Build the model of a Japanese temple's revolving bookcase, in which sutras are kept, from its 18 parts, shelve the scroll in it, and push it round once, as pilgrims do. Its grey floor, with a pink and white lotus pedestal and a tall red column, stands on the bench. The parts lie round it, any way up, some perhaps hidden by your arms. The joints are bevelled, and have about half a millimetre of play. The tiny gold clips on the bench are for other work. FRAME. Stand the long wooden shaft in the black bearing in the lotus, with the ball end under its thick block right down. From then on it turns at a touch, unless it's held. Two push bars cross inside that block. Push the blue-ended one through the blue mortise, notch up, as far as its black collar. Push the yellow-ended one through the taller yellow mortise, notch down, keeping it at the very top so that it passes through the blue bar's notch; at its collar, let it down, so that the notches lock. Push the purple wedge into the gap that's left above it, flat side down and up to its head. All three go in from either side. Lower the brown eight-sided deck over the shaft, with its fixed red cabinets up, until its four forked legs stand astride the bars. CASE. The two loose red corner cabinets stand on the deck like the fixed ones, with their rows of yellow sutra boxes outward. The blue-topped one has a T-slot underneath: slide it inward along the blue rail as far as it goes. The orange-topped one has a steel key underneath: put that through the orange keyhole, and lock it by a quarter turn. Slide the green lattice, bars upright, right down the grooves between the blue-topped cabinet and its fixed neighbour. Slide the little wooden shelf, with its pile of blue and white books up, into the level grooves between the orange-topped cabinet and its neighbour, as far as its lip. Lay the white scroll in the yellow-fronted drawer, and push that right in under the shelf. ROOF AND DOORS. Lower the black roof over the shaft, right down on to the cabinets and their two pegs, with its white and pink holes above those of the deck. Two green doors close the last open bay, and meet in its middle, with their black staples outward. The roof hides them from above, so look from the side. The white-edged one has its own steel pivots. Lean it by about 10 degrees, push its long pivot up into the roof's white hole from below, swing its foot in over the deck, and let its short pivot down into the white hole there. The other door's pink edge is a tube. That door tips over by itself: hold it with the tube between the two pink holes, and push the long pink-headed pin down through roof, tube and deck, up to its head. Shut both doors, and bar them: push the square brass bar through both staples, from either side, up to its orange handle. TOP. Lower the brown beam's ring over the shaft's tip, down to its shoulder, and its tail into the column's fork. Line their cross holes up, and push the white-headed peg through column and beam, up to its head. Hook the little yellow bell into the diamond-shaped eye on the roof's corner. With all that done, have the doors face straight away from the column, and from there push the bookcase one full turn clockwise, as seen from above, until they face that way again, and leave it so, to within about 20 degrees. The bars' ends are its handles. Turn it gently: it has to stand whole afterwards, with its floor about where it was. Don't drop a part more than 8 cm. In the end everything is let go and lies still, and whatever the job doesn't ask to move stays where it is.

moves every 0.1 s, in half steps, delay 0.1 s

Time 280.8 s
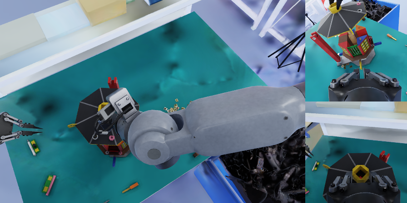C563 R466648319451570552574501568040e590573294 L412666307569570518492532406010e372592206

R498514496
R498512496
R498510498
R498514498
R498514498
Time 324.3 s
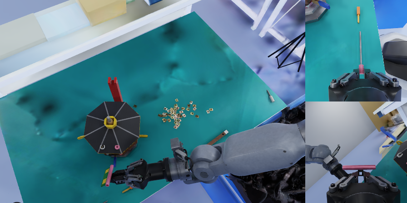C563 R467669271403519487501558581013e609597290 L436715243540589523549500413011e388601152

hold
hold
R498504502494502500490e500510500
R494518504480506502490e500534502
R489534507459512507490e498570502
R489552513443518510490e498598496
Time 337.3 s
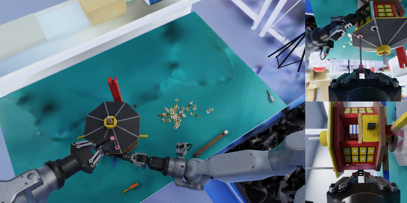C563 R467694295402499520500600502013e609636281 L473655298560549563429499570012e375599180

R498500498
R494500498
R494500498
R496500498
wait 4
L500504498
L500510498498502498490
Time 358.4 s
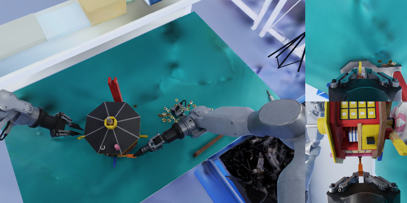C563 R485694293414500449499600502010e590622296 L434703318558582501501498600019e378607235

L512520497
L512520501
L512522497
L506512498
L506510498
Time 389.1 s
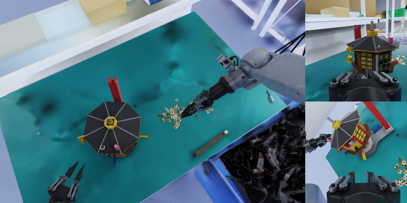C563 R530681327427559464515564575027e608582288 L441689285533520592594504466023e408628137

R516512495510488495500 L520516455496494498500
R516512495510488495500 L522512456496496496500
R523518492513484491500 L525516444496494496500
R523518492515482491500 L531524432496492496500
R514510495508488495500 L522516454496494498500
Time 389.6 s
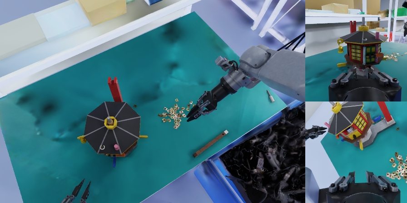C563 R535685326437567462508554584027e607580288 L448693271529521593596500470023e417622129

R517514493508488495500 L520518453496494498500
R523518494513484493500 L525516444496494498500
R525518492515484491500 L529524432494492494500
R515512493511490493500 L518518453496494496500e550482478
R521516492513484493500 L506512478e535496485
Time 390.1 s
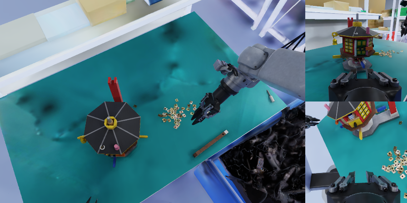C563 R540689325446575462501545589027e606577288 L454697258525523594597497475023e427616123

R535526489519474489500 L500502496
R539530487523472486500 L500502500
R535528485523472486500
R535528483523472488500
R537530483521472488500 Le518504495
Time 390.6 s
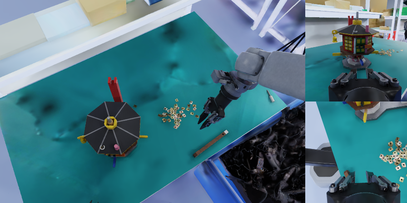C563 R549696323462587468484529595027e605572286 L454697256524523594597496476023e431615121

R537530483521472486500 Le521504494
R537530483523472486500
R536528481523472488500
R536528481521472488500
R521516486511484493500
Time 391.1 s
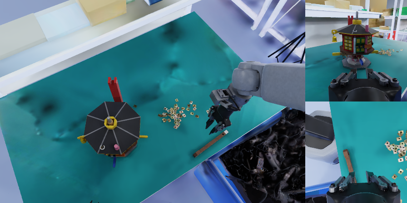C563 R559704320481596480463511592027e605566283 L454698256524523594597496476023e433616121

R517514485509486493500 Le523504494
R523518494515482491500 Le525504494
R523518488513482491500
R513510489506490496500
R511508493506492496500
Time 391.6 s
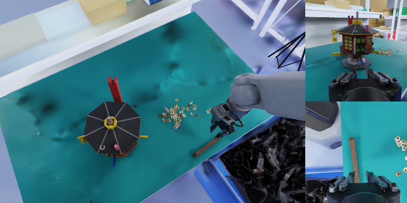C563 R564708318490599489451505587027e605563282 L454698256524523594597496476022e435616120

R512508495506492496500
R513508493506492496500
R512508495506492496500 Le516502495
R510508495504494496500 Le516502495
R510508495504494496500
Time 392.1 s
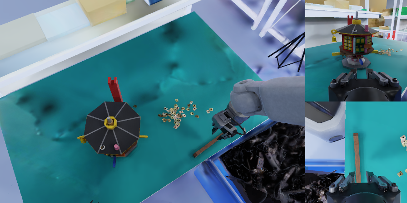C563 R566710317493600494445501583027e605562281 L454698256524523594597496476022e437617120

R510506497506494496500
R508504495504496496500
R504502496
hold
hold
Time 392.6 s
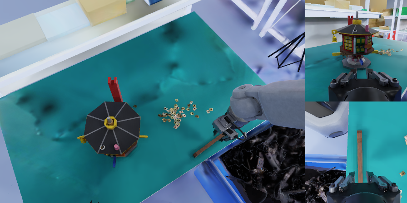C563 R568712316496600497442500582027e604562281 L454698256524523594597496476022e437617120

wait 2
R500524500
R498548498
R498556496
R498552498
R498538502
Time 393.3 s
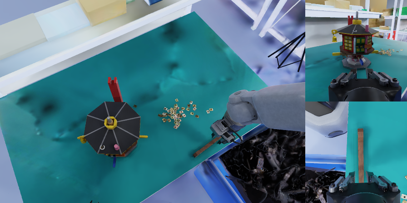C563 R568720316496600497442500581027e603567285 L454698256524523594597496476022e438617119

R498528498
R498514502
R498508502
R498502504500500502472
R498502502500500502472
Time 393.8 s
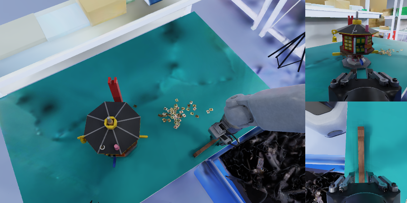C563 R568725316496600496442500581022e602571287 L454698256524523594597496476022e438617119

R500502500500500500482
R500502500500500500487
R500500500500500500486
R500500500500500500486
R500490500
R500480500
R500448502
R500422500
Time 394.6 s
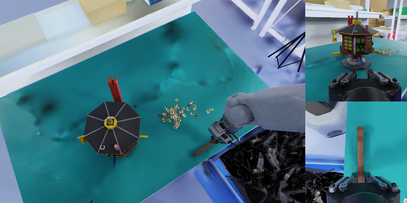C563 R568722316496600496442500581014e602569286 L454698256524523594597496476022e438617119

R498444502
R498480498
R501500492
R500500496
hold
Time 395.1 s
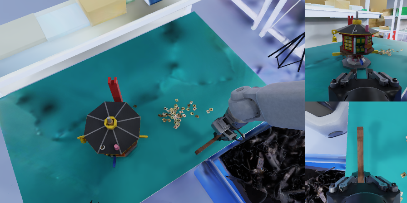C563 R568714316496600497442500581014e606563281 L454698256524523594597496476022e438617119

hold
R476486496499498508490e511498491
R415448489500490528490e541494469
R339386483504478550490e575494438
R291314475515464569490e601502410
R284254461526450576490e613516391
R374336470518468546490e568514431
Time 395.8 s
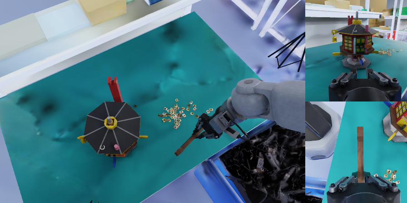C563 R535687311459591497433472568014e620564269 L454698256524523594597496476022e438617119

R399326458527464540490e562526429
R404280426540450547490e578546406
R412254415554444548490e579558396
R454320418548456532490e556556422
R480396444531474518490e532538452
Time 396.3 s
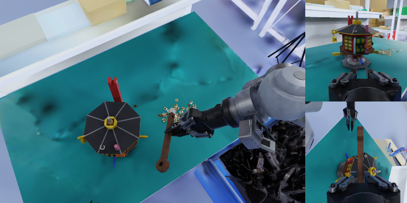C563 R511636296427569498433430524014e638573248 L454698256524523594597496476022e438617119

R494458475513490507490e512516481
R500492496
hold
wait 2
L500498504500502502500e496500502
L499490512504506504500e481506507
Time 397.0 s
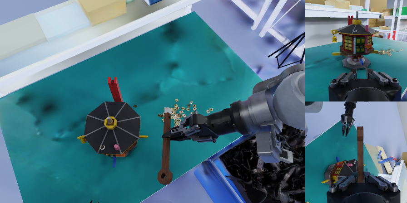C563 R509627291424565499436425512014e642577243 L454698256524524594597497476022e436617120

L500478526509514507500e461512513
L501466540513524511500e440520523
L500456552515530515500e423524534
L503446562519534520500e410524545
L508432571522540524500e399524558
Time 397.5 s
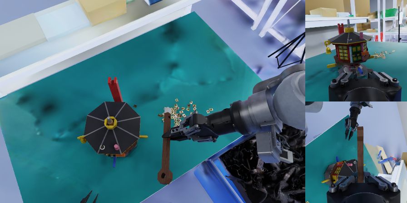C563 R509627291424565499435425512014e642577243 L455691264539518590591508459022e424621126

L514420575526544528500e390520573
L522408578530548532500e385514587
L532400575531552535500e383506603
L540390571533552537500e386494615
L549384564535554541500e394478626
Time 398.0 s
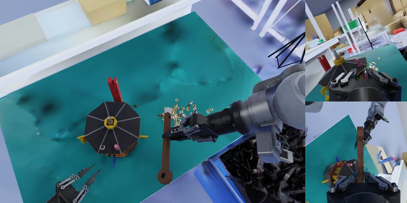C563 R509627291424565499435425512014e642577243 L460671282569514571561542433022e397623146

L560382553537554543500e403464633
L567380541539554545500e417448638
L574384526538554547500e431432639
L577390512538552549500e447418636
L580400498536550549500e464406628
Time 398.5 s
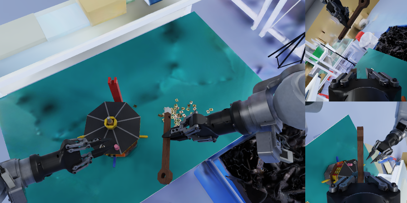C563 R509627291424565499435425512014e642577243 L476643293587529539503576436022e376611179

L581410486536548547500e481398619
L578424476534544547500e495396608
L571436470533540545500e509392591
L565448465531536543500e520394580
L557462462527534540500e527402566
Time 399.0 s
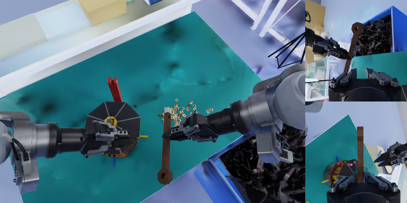C563 R509627291424565499435425512014e642577243 L494624289580557519450581469022e373587206

L551472462523530536500e530412555
L541478467520524530500e531426541
L532486472516518523500e528440528
L522492478511514517500e522456520
L513496485505508510500e513474511
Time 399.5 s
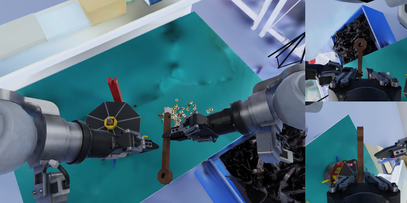C563 R509627291424565499435425512014e642577243 L504618281566574515426567495022e379568218

L507498493502504504500e506490504
L502500496
hold
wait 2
L512518501500500500504
L522530504
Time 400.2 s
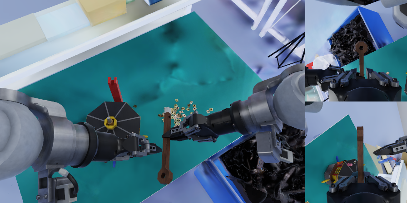C563 R509627291424565499435425512014e642577243 L505618280564575515424565498023e381565219

L518528499
L514524499
L516522501
L516522499
L512518501
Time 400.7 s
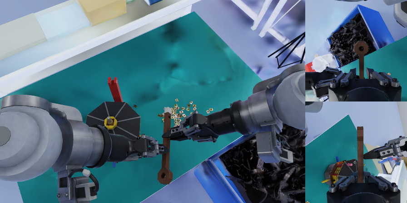C563 R509627291424565499435425512014e642577243 L510624281564575515424565498025e383563223

L510514501
L508512501
L508512499
L508512499
L506510498
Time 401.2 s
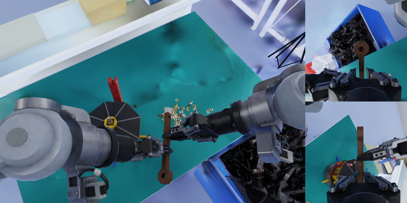C563 R509627291424565499435425512014e642577243 L512626281564575515424565498025e384562226

L506506500
L504506500
L502504500498500500475
L502502500498500500475
L502502500500500500484
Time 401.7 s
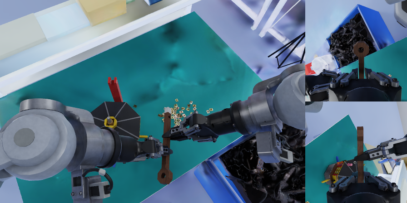C563 R509627291424565499435425512014e642577243 L513628282564575514424565498014e385562227

L500502500500500500490
L500502500500500500490
L500502500500500500490
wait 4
R498498498500500500514
R498498498500500500510
R498498498500498500508
R500502500
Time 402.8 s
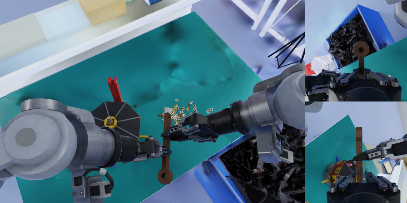C563 R509627291424565499436424512022e642577242 L513628281564576514424565498012e385562228

hold
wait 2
R516488501
R532474503
R552450506
R568438505
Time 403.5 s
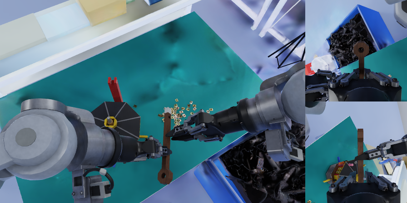C563 R514624290425566497435425512023e643579240 L513628281564576514424565498012e385562228

R544454507
R511480507
hold
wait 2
R498498504496504504500e500502498
R496492524485514509500e500500504
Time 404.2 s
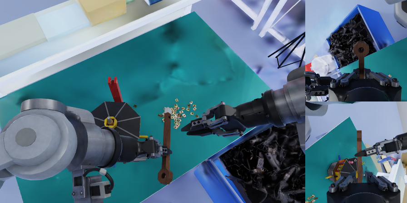C563 R520617291424565498436425512023e645584236 L513628281564576514424565498012e385562228

R496488556469528518500e497498510
R501492594454542526500e495494518
R515504634441556529500e492490525
R538528674434568529500e489490531
R572562706430580527500e487492537
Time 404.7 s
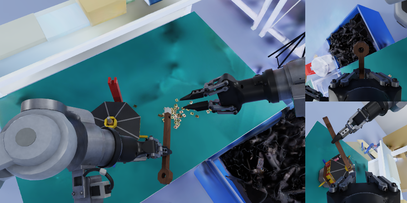C563 R520615313413548506464427558023e644582239 L513628282564576514424565498012e385562228

R616608726426592522500e485496539
R663656724424598516500e485500543
R612612629455558506500e490502527
R640634609456560500500e490504529
R699680622442584497500e485506539
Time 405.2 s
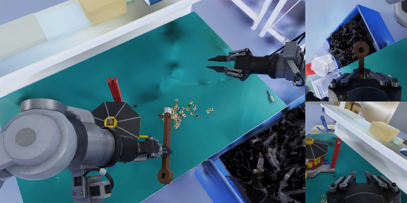C563 R548640359421547540529470591023e641582248 L513628282564575514424565498012e385562228

R662652579456560495500e490508527
R669650546461556491500e490510529
R720678536451574488500e483510537
R674642512463552487500e490512525
R666624487467546485500e490514523
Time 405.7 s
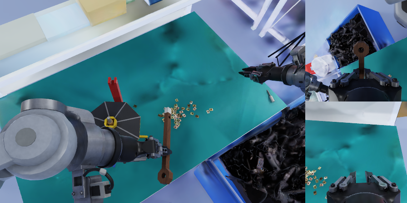C563 R594681375455571554577501563023e638584256 L513628282564575514424565498012e385562228

R691628475463556485500e485514531
R723646446458560479500e485520531
R683608440466548479500e488518525
R628566454477534486500e490514519
R575538470487520491500e495508512
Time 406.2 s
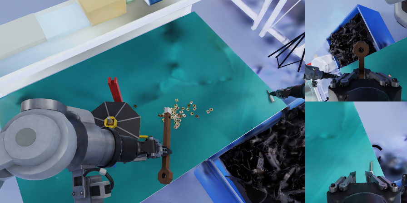C563 R637709366488590542597502524023e635587262 L513628282564575514424565498012e385562228

R533516487494508496500e498504504
R506504496
hold
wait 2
L491508513502500504490e503500508
L462534553505500518490e510500529
